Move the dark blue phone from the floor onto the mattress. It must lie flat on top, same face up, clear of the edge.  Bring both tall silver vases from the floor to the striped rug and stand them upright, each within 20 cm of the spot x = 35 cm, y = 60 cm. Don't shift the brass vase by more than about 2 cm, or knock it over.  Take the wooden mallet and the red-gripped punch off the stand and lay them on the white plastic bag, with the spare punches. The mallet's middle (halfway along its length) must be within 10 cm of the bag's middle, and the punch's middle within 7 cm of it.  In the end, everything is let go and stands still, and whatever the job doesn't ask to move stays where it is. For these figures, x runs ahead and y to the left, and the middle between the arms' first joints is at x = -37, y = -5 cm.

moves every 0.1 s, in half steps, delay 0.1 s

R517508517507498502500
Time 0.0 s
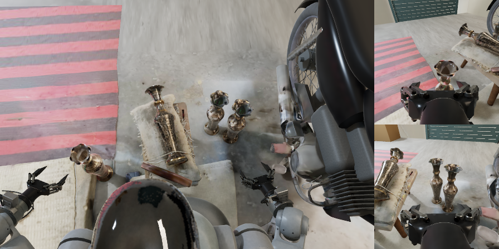C567 R567765317476558578596500529097e560730173 L368765312526559576594503466097e405743188

R534514537515498505500
R537522550513498506500e551512529
R526524556510498505500e561510534
R515524560510496503500
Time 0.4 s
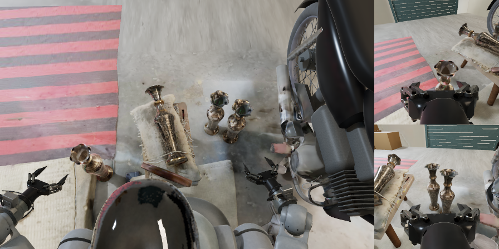C567 R573767325474550583595500530097e565734177 L368765312526559576594503466097e405743188

R510522564510498503500
R507522568508498504500
R503520569508498504500e538528554
R503520563505498502500e535520549
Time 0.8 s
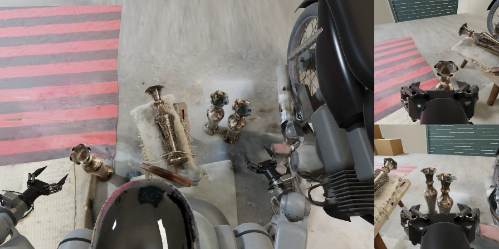C567 R575771339471544585595500532097e572740187 L368765312526559576594503466097e405743188

R497522563504498501500
R497518569505500502500
R496518565505498502500
R498518565
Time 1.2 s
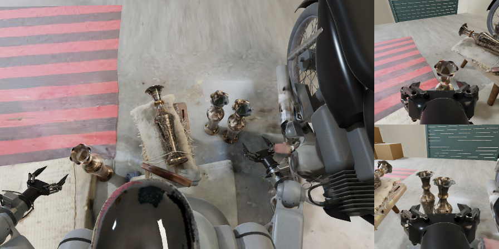C567 R574775352470540587595500532097e576745199 L368765312526559576594503466097e405743188

R498520565503500501500
R496518559505500502500
R496514536
R497512529
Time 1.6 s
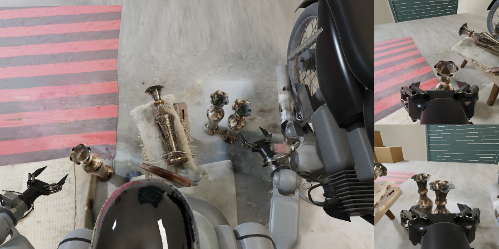C567 R574777364469537588594500533097e578750209 L368765312526559576594503466097e405743188

R498510530
R498508530502498499500
R500508523
R500506519
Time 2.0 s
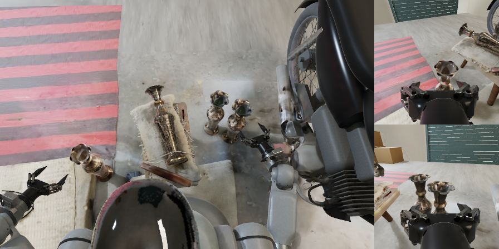C567 R573779370469536588594500533097e579752214 L368765312526559576594503466097e405743188

R497504516
R498504513503500501500
R500504513
R500506513
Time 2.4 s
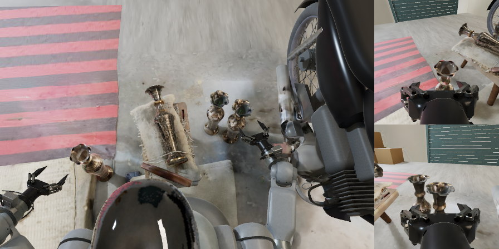C567 R573780373469535588594500534097e579753217 L368765312526559576594503466097e405743188

R496504514
R499502509
R499502504
hold
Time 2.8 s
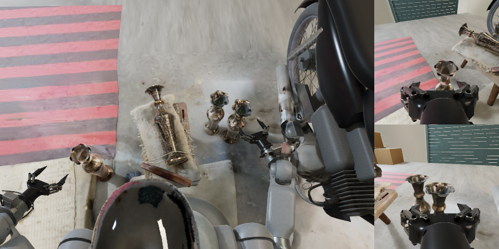C567 R573780375469535588594500534097e579753219 L368765312526559576594503466097e405743188

hold
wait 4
R494510524 L515490518505506496500
R489518546 L530480536510512492500
R483522553 L538474548512514492500e462488507
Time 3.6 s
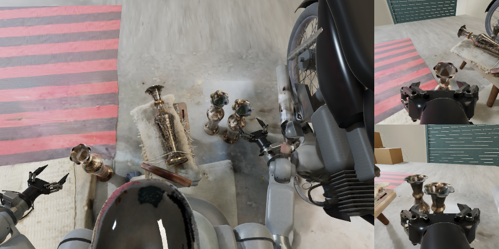C567 R572781378469535589594499533097e578754222 L370764314529557577593502463097e404743189

R483526548 L541472549512514492500e456480501
R483524542 L541478545510514492500
R484520540 L541476545510512492500
R486518537 L542470547510512492500e467494520
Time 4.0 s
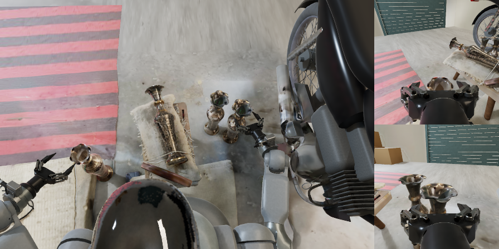C567 R569785388469534589594499533097e577756232 L378758324540548578589500454097e397742192

R485518535 L542466547511512494500e459486517
R490512520500500500460 L541472543509512495500
R496506506500500500460 L543470544508512493500
R499502498500500500460 L542466547509510495500
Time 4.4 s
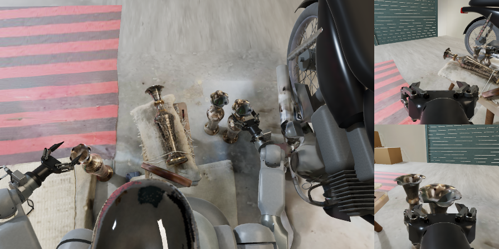C567 R567788394469534589594499533077e576757237 L387751334549540578585499447097e391742197

R499500498500500500460 L541464545507508495500e472496529
R499500498498500501460 L543464544506508494500e470494528
R499502498498500501460 L544464541507508495500
R499502498501500502460 L544464541507508495500
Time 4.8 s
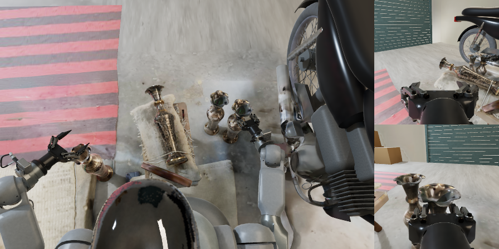C567 R567788394469535589594499533049e576757237 L396744343555534576581499442097e387742204

R497500499501500502460 L544460541505508496500
R497478499 L544458541506506498500
R497454499 L546458541506506498500e474492535
R499428496 L548458538505506496500e470488534
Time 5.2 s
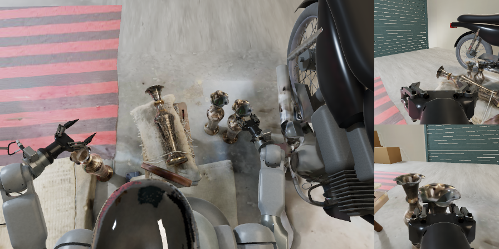C567 R567787393469536588594501533049e576757237 L404736352559529575579499438097e384744213

R503406497506496498490 L545460537504506499500
R507404489506496498490 L545460537
R508410482504496501490 L545456537504504499500
R509414478504496501490 L547454536504504499500e472484542
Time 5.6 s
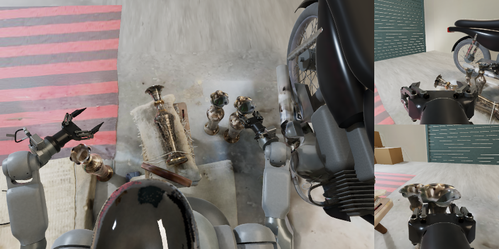C567 R568775390468537587594501534049e579755235 L413728359562527574577499436097e379742221

R509412478506496498490 L545456537502504499500e465476540
R509412478506496498490 L546458534
R506412476506494500490 L546458534502502499500
R507412478506494500490e545472488 L546454534e473476544
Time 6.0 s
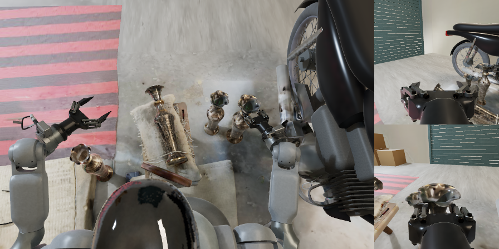C567 R569762385465536587593501537049e584753233 L422719367563525573576500435097e374739231

R507412478504496499490e549468489 L546456534501502497500e465466544
R506412481503494497490 L544460533
R503412484506494498490 L546460533502502499500
R501412485506494498490 L544454533e471462551
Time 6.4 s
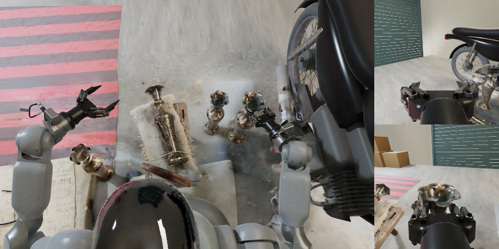C567 R570748381462536585592502540049e592747231 L431710374564524573575499434097e370735241

R501412485504492499490e556454501 L544458535e460444548
R500408489504492499490e578432498 L541462536501502502500
R503414490504492494490 L544462533
R500416494504492494490 L542458536e477448555
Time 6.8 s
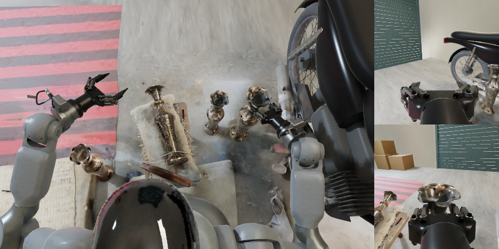C567 R571733378458535584590502544049e602738231 L440701382565523572575499433097e365727252

R496414495503492497490e573412502 L541460536501502502500e480446556
R495416498503490497490e567410508 L541462536
R494416502505490496490 L541460536500502500500
R496416506503490497490 L542458536
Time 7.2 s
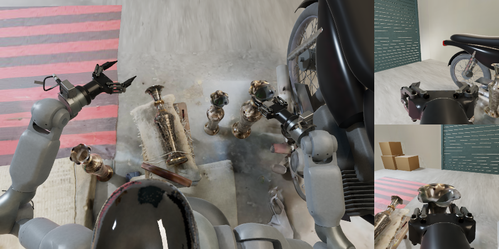C567 R570719377453535581587502549049e614723232 L449692389566522572574500432097e363718264

R494414508504490499490e546416522 L541460536502502499500
R493414511505490496490 L542460536
R495416515503490497490 L542460536e506454553
R486418515502490499490e535400526 L541458536e508452552
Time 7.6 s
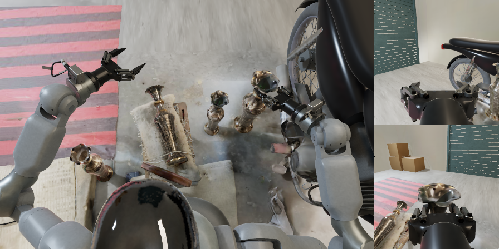C567 R568705379448535578583501555049e622709236 L458683396567521571573500431097e364711275

R485422518504490499490e535382520 L538462535
R481428519502490495490 L523480522
R478430521501490497490 L505494509
R468430522503490497490 Le482468492
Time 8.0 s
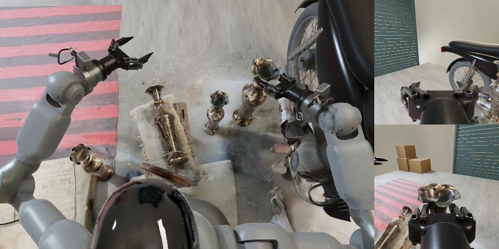C567 R564691382442535574579502561049e627687241 L464677401567521571573500431097e366704283

R466436525502492495490 Le477460489
R460446525502492495490 L494502502
R454450527503492497490
R445450526501492497490
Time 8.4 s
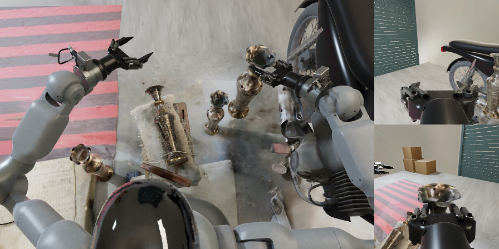C567 R557681387438535570575502566049e626661246 L464677401567522571573500431097e363699282

R439448526503492497490 Le483464489
R434456528504494499490 Le481456488
R430462529504496501490 L496504501
R430466525504494499490 L502506499
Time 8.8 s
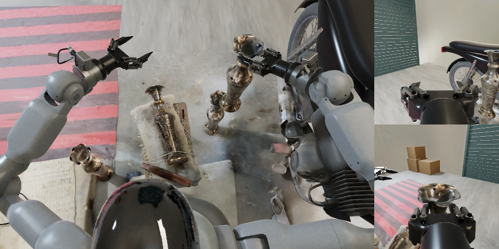C567 R545675392436536568573501568049e621646254 L464677401567521571573500432097e361694281

R430468523504494499490
R428472525 Le489472493
R428476524 Le488466491
R425480522
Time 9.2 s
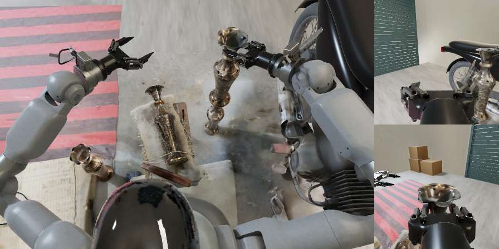C567 R533673397435536567572501570049e615637262 L464677401567521571573500431097e360691280

R423482523504496501490
R425482522504496501490
R425480522 Le494480496
R423480523503496503490e467486546 Le492474494
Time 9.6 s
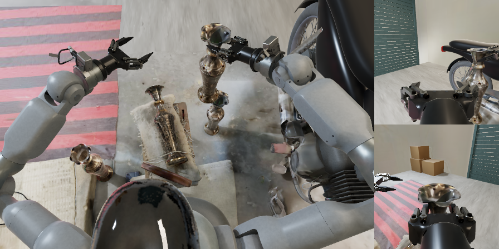C567 R519673401434536566571500570049e609632271 L464677401567521571573500431097e360689280

R423480523e467490546
R426480524
R424476525
R425480522
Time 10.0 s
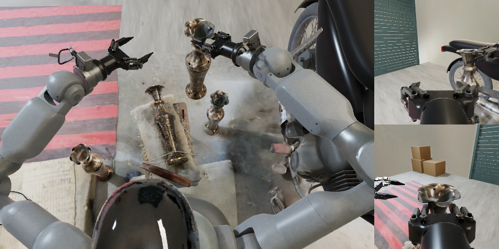C567 R506673406434536565570501571049e602630280 L464677401567522571573500432097e359686279

R423482523 Le494482496
R421480524504496501490 Le494478496
R423480521504496501490
R433478522e464500536
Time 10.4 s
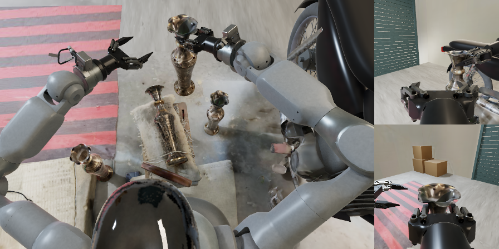C567 R492673410433536565570500572049e593627288 L464677401567521571573500432097e358683279

R443480518e471504532
R452480515
R467480510 Le497484497
R473482508 Le496482495
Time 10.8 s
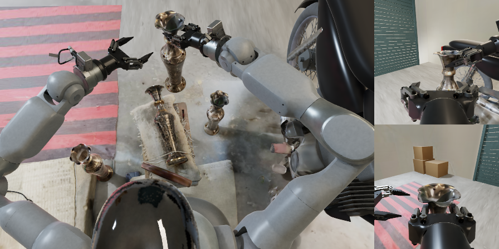C567 R483673413433536565569500572049e587627294 L464677401567521571573500431097e358683279

R476484509501498504490
R475484507
R477482506
R480480505
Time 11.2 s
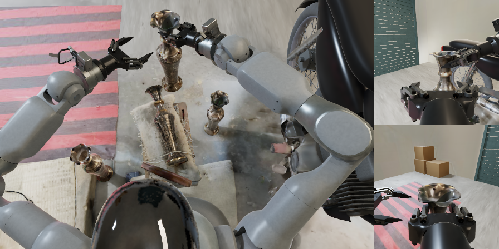C567 R479673415432536564569500573049e585627296 L464677401567522571573500432097e358681279

R482482504
R483482506 Le497486497
R483482506 Le497484497
R483482506
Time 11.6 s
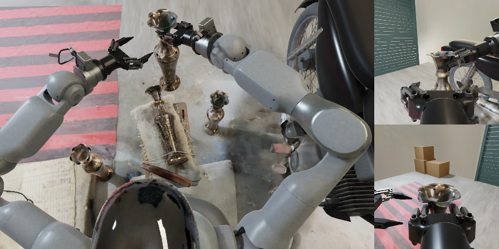C567 R477673415432536564569500573049e583627297 L464677401567521571573500431097e358680278

R489482504
R492482503
R494482502
R494482500
R492482501
